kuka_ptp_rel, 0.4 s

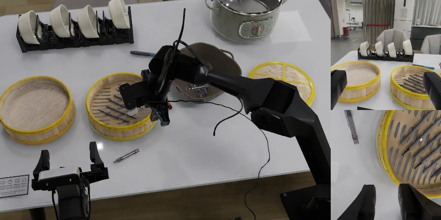R joints 48 125 -117 -2 69 -47, 323 81 122, 13 16 -98, 97 19 16, 23. L joints -3 3 0 2 3 -6, 182 290 202, 100 0 2, 0 -100 1, 90. Camera -298 165 966, 59 -12 -80, -18 -98 1

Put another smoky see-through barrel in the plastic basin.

R: PTP_REL {A1 6.15, A2 4.98, A3 -4.67, A4 -0.73, A5 0.02, A6 3.89}
R: GRIP(23.8)
